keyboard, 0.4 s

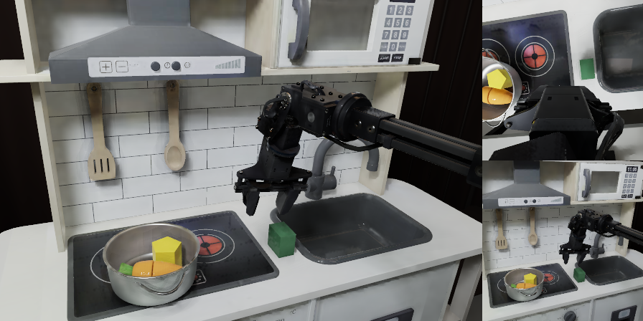R 44 251 467, -14 96 25, 96 7 26, 35. Camera 351, 2 38 93, 100 -4 0

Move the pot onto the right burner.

> a43 f10 s19 k5 e4 j2 x13
